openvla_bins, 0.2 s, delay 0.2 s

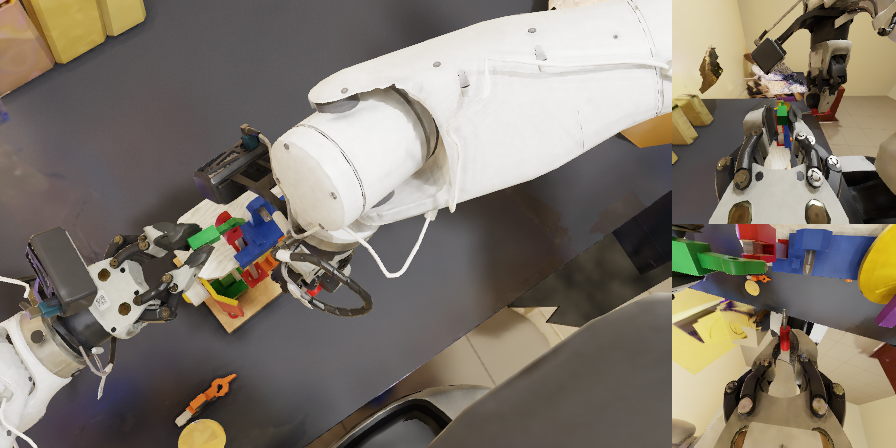R -30 54 733, -20 42 88, 70 -57 43, 12. L -134 18 706, 82 -57 2, 56 80 -23, 13. Camera 1001, 0 -27 -96

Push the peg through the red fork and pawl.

121 130 125 125 130 135 0 128 128 128 128 128 128 0
